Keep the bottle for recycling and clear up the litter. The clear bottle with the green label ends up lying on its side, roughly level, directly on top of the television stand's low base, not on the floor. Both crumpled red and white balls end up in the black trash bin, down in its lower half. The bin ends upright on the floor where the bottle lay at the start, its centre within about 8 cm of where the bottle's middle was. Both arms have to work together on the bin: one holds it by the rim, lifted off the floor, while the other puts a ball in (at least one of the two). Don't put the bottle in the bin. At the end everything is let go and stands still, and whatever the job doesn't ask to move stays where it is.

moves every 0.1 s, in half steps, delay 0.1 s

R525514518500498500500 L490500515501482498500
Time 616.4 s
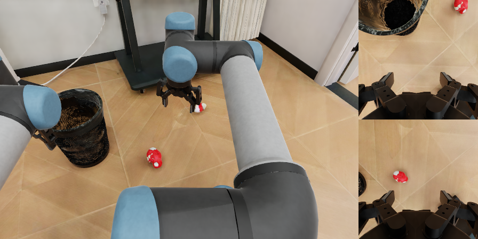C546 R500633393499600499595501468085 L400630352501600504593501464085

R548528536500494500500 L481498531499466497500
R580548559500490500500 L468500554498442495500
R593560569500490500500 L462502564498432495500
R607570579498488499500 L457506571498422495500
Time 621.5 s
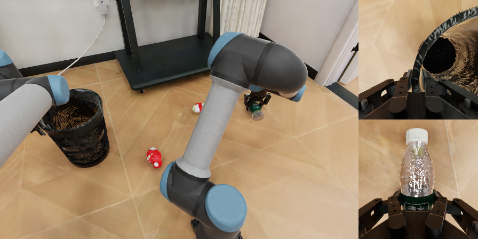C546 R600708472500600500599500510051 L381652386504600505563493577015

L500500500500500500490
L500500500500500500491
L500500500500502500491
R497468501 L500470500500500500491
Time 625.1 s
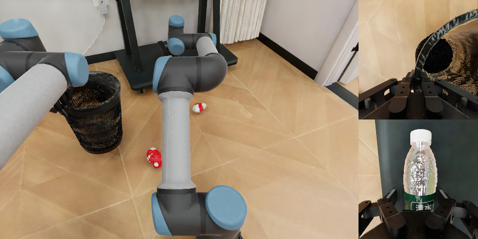C546 R491685538491598519460479589075 L404634391504600506547493588009

R504468495
R506438490
R508400464500502500500
R509384445500506500500
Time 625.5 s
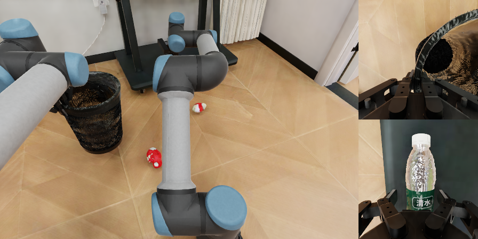C546 R491679536491598518460480589075 L404634391504600506547493588009

R502418402498516499510
R496468374496526500510
R490508352494530500510
R486512355496530500500
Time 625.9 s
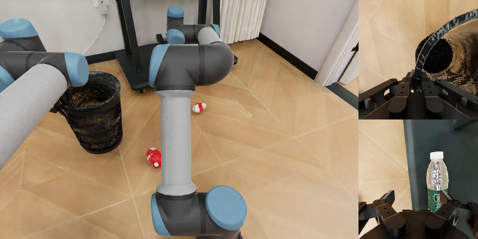C546 R491669518493598517470482594084 L404634391504600506547493588009

R484518354496530500500
R484518356496530500500
R484520354496530500500
R486520355496530500500
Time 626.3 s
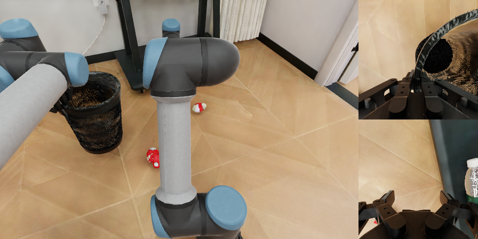C546 R489674491496599514488486598085 L404634391504600506547493588009

R486520355496530500500
R484520356494530500500
R484522356496528500500
R484522354496528500500
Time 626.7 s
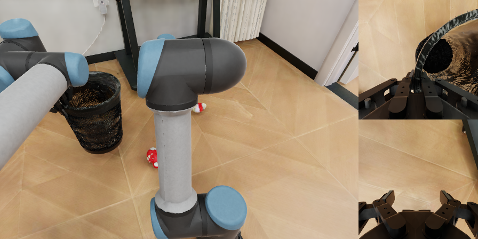C546 R486679464498599510508490599085 L404634391504600506547493588009

R486522355496530500500
R484522354494530500500
R484524354496530500500
R484524354496528499500
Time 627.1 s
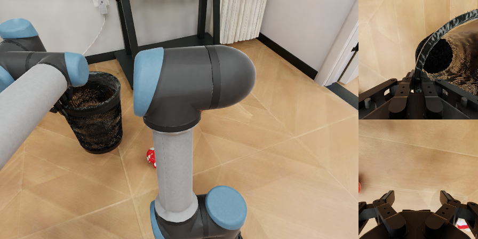C546 R483684437499600506526494596085 L404634391504600506547493588009

R486524355496530499500
R486524355494530500500
R486524361496528500500
R485522369496526500500
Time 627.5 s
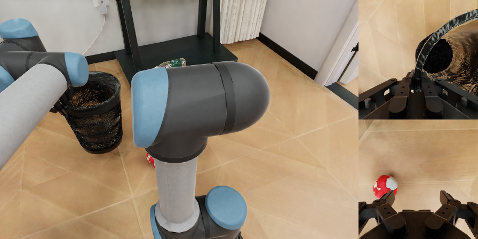C546 R480690410500600502544498590085 L404634391504600506547493588009

R488518399497520501500
R492512422497516501500
R496506460500508500500
R497500481
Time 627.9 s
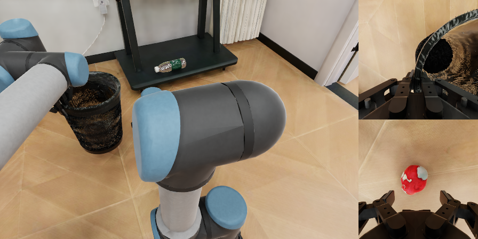C546 R478693392500600500555500584085 L404634391504600506547493588009

hold
hold
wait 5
R491518505500516500500
R480538512500530500500
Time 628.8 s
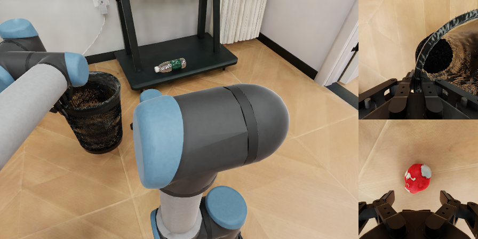C546 R478693391500600500556499583085 L404634391504600506547493588009

R481554510500530500500
R487554506500516500500
R497552503
R499552502
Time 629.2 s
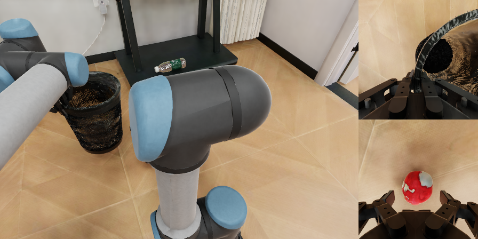C546 R475702392500600501568499574085 L404634391504600506547493588009

R500534500
R500516500
hold
hold
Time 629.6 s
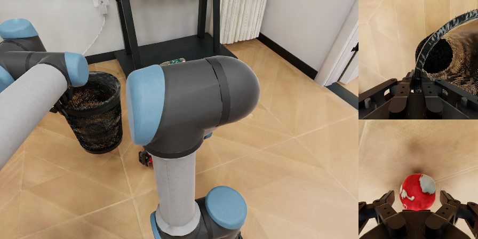C546 R475707392500600501568499574085 L404634391504600506547493588009

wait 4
R500500500500500500460
R500500500500500500460
R500500500500500500460
R500500500500500500460
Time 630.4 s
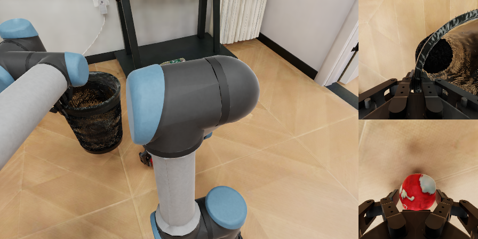C546 R475707392500600500568500574062 L404634391504600506547493588009

R500500500500500500460
R500500500500500500460
R500468500499498502460
R500434500
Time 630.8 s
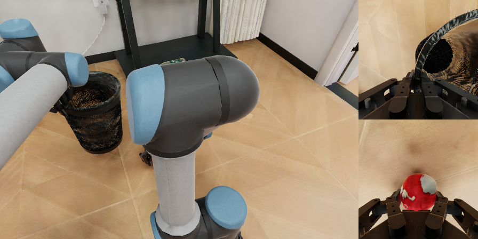C546 R475707392500600500568500574055 L404634391504600506547493588009

R497388503499486504490
R494366504499474504490
R489348506499456508490
R487346506497448512490
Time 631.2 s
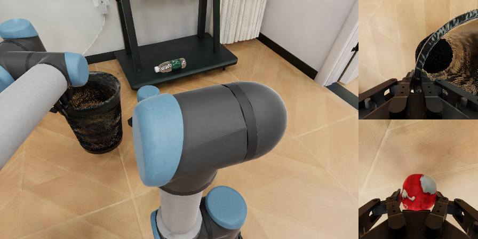C546 R475688392499600498559502581055 L404634391504600506547493588009

R486344508497442514490
R487342506497444514490
R487342506499442513490
R488342504499442513490
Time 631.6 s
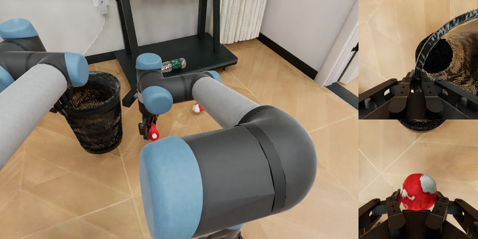C546 R472660393492599494526508596055 L404634391504600506547493588009

R488344504497442512490
R488344504497444514490
R479346509497440514490
R473348515497436514490
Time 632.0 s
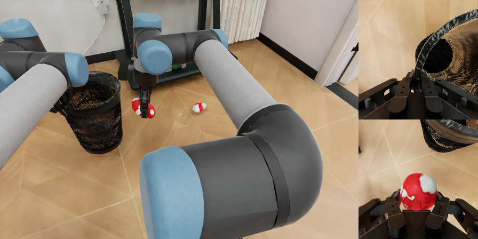C546 R470632394488598488489511599055 L404634391504600506547493588009

R446374539495430513490
R423398558494428515490
R398442580494430515490
R388470587496434516490
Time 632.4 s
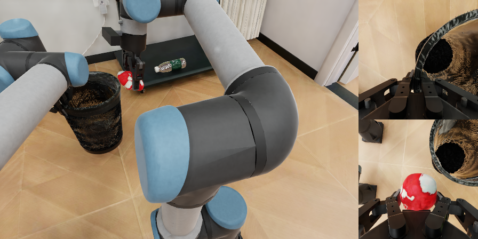C546 R460610402486597478446511584054 L404634391504600506547493588009

R381494595497438514490
R381498595495440513490
R381508589496444511490
R381518584496444511490
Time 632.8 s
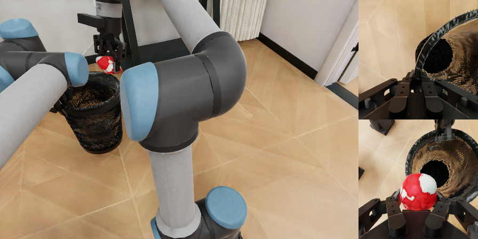C546 R439608419488595471417507556054 L404634391504600506547493588009

R405556544496458509490
R429590511498470506490
R459610473499488504490
R470612462
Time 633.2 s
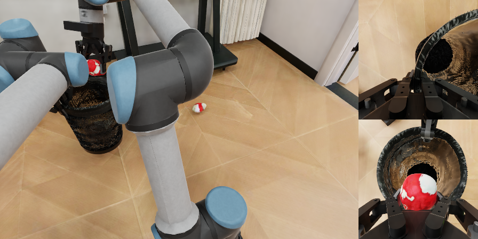C546 R423620427492594466406504534054 L404634391504600506547493588009

R480614453
R480612451
R482610452
R483610450
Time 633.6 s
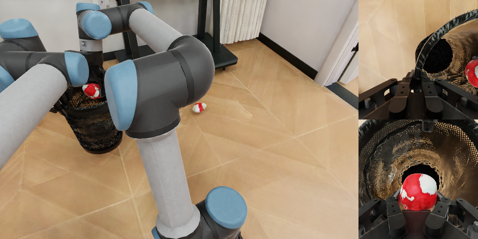C546 R419642419492594466406503533054 L404634391504600506547493588009

R482608452
R482606452
R484590459
R486578464
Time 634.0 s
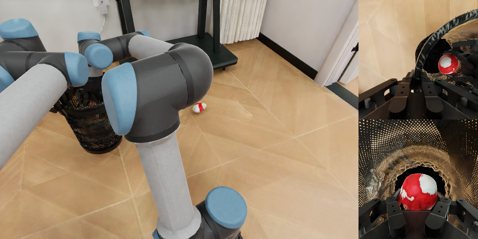C546 R416662412491594466406503533054 L404634391504600506547493588009

R488568470
R488568470
R489562472
R491556475
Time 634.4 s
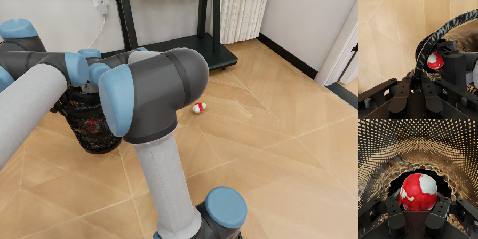C546 R414675407491594466406503533054 L404634391504600506547493588009

R494534483500500500518
R495516490500500500518
R498504495500500500518
R500502496498500499512
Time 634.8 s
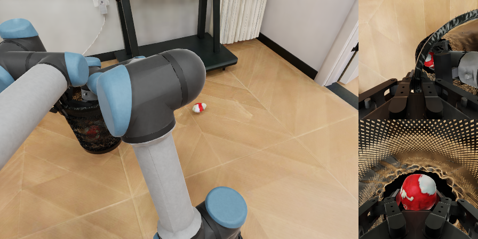C546 R413680405491594467406503533065 L404634391504600506547493588009

R500502496
R500502496
hold
hold
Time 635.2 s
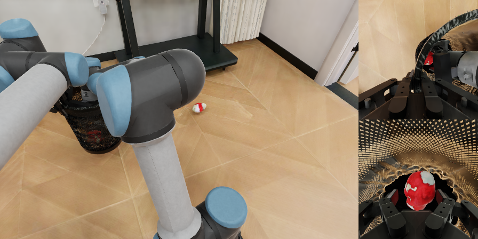C546 R413680404491594466406503533072 L404634391504600506547493588009

hold
R503470510
R509440521
R515398538
R518376548
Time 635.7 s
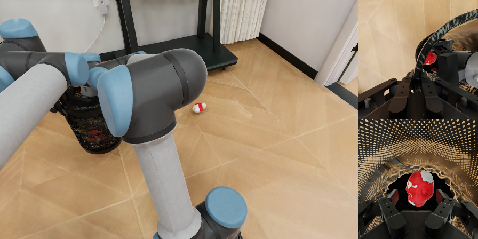C546 R414674406492593465406504533072 L404634391504600506547493588009

R519358557
R520354557
R522352558
R522352558
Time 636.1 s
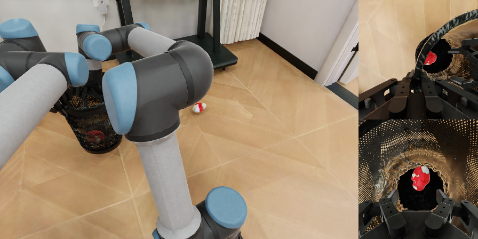C546 R417650415492593465406504533072 L404634391504600506547493588009

R522354558504500501513
R523356556502500501513
R545370556504502500513
R568384557505504498500
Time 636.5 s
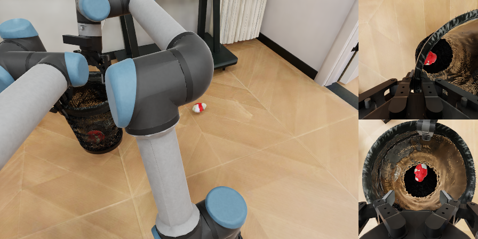C546 R421624425491594466406503533084 L404634391504600506547493588009

R607428551508508497500
R632460541508510497500
R650492535510512495500
R650498535510512495500
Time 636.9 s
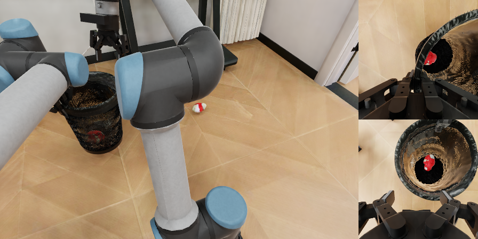C546 R441613433492595470407504538085 L404634391504600506547493588009

R641522540513512494500
R636542543512512496500
R621572548512512496500
R608586549510512495500
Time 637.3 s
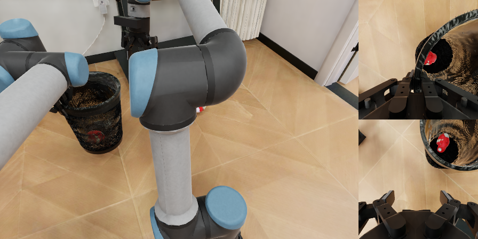C546 R466619441492597477411504545085 L404634391504600506547493588009

R596600551511512494500
R592604549510512495500
R592606549510512495500
R591606549509512495500
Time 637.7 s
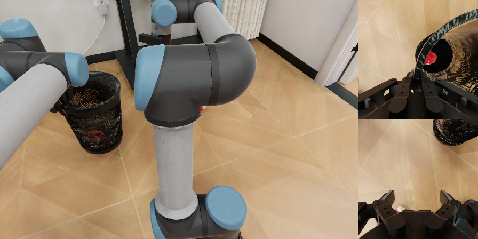C546 R483638450494598484415503552085 L404634391504600506547493588009

R592608551509512495500
R590610550509510495500
R592612551510510495500
R590612550509512495500
